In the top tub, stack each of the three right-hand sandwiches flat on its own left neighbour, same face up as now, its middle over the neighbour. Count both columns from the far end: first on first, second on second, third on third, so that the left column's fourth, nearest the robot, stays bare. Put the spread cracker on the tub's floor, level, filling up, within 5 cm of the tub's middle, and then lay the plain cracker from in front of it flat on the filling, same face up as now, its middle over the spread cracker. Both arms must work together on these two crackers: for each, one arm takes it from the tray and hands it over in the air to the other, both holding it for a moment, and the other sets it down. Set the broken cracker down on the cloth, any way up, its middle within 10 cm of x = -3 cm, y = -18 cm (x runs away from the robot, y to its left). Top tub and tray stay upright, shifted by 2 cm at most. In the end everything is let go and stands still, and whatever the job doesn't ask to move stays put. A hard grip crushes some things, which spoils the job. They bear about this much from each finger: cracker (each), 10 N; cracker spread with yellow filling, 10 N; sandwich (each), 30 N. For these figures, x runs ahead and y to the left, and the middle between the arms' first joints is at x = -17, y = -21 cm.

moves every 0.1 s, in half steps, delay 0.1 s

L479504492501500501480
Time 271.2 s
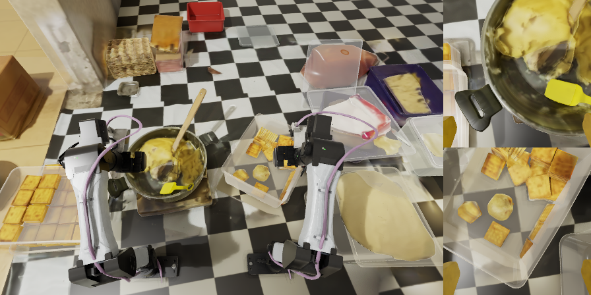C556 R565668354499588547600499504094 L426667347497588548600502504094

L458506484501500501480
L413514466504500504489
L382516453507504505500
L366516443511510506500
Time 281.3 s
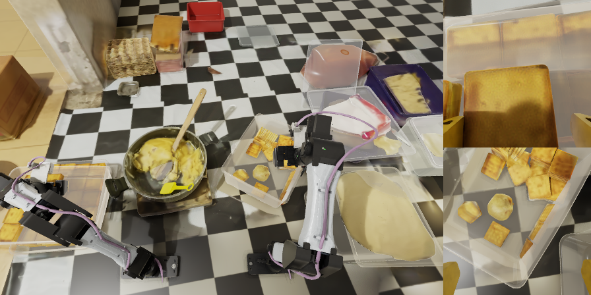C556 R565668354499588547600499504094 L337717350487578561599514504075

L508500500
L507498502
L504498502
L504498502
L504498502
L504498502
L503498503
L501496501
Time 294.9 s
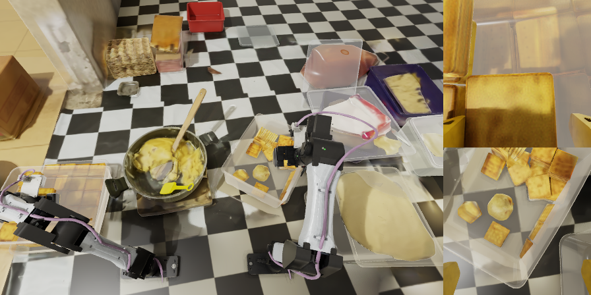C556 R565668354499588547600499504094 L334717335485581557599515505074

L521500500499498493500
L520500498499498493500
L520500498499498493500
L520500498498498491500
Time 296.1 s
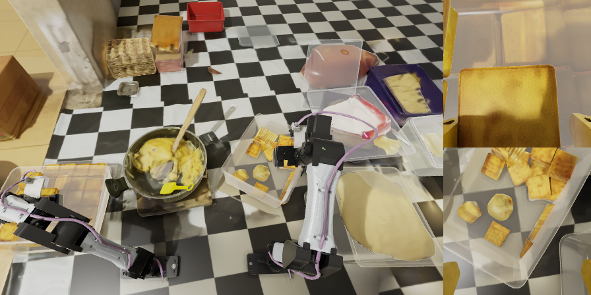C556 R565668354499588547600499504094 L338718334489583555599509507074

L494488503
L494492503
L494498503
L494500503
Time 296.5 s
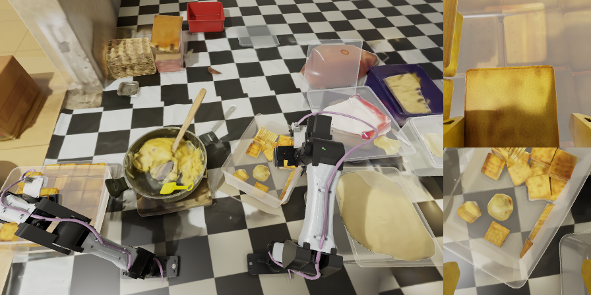C556 R565668354499588547600499504094 L337717334487582555599511507074

L496500504
L497500503
hold
hold
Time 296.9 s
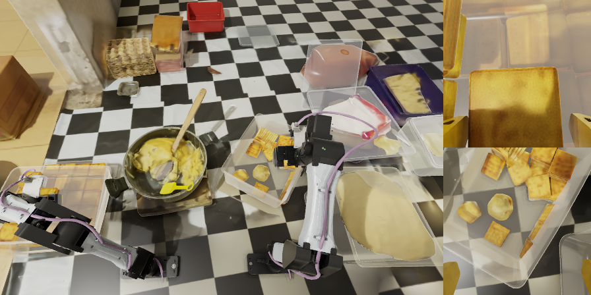C556 R565668354499588547600499504094 L337717334486582556599512507074

hold
hold
R495512510494506500486 L501502501500500497482
R491524519490512501486 L500502500500500497482
R481554544477528502492 L501502501501500499490
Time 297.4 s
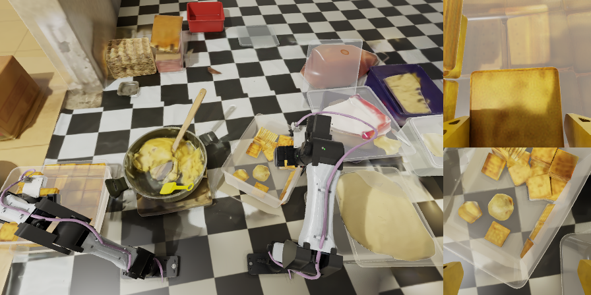C556 R564669354499589547600499504085 L337717334486582556599512507063

R475576565467544503500
R473590581460556504500
R476590584462566505500
R481580571464566505500 L501488501500500497507
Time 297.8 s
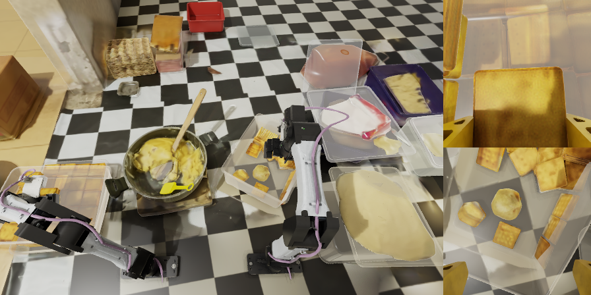C556 R557684367503597526599501485081 L337717334486582556599512507060

R480572558466562507500 L501476501
R482556543471554507500 L501458499500502500500
R484548530474546507500 L499446499
R487532512480534505500 L499448487500510500500
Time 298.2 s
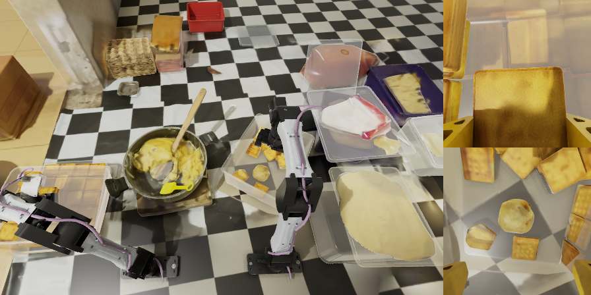C556 R554696379504599511592501460081 L337713334487582556599511507060

R487520501483524505500 L498450477500514500500
R490510492487514504500 L489464475501518504500
R492504488491508502500 L480486472501516504500
R495504486493504501500 L463508480501514507500
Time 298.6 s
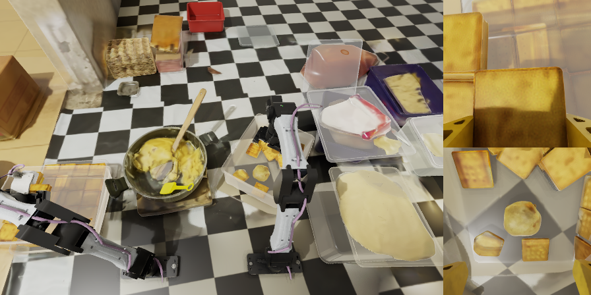C556 R553698381503600507587501451081 L334704332486581556599516501060

R496504487493502501500 L448518490502510511500
R496504487493502501500 L436516498503508516500
R496504487493502501500 L431510501506506519500
R498504489493502501500 L430506503506504519500
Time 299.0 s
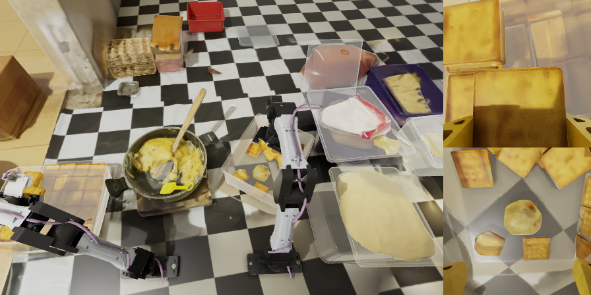C556 R553698380502600506587501450081 L327706330484581556598521498060

R498502491 L437508505506504516500
R499502496 L450512507505504512500
L461516508504504507500
L473516506504502504500
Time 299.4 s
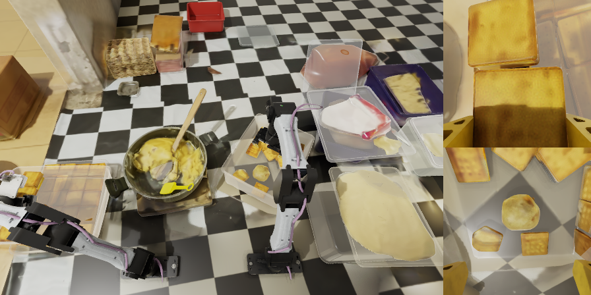C556 R553699379502600503587500450081 L321708331479579557596527497060

L480514505
L484510503
L486510502
L489510502
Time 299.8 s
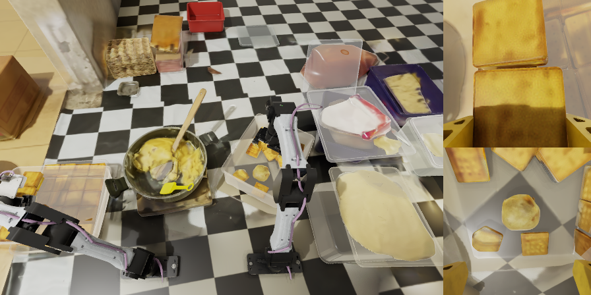C556 R553698379502600504587500450081 L320708332478579558596528497060

L489512502
L490512501
L491510502
L493504501
